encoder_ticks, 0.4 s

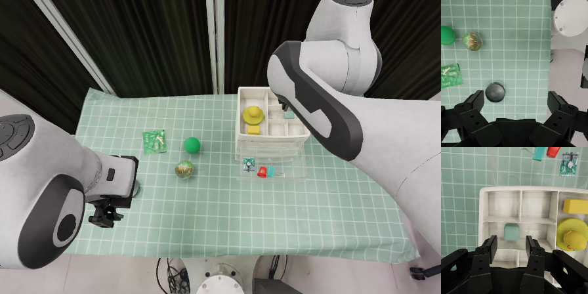R joints 11 14 -6 -104 2 117 137, 615 -184 274, 0 0 -100, -5 100 0, 40. L joints 0 -40 0 -153 -1 113 46, 333 248 304, -1 -2 -100, -100 0 1, 85. Camera 233 5 869, 38 3 -92, 4 -100 -1
2178,2203,1981,865,2068,3380,3612,40,2048,1597,2052,304,2038,3338,2567,85

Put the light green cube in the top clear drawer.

2179,2215,1981,843,2070,3416,3629,40,2048,1597,2052,304,2038,3338,2567,85
